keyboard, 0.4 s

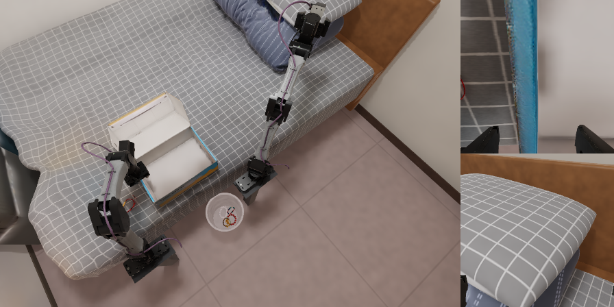R 373 812 992, 39 11 92, 92 0 -39, 90. L -411 1147 352, 4 100 -2, 81 -2 58, 45. Camera 1460, 0 92 39, 100 0 0

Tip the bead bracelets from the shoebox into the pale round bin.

L> a1 r55 w2 z17
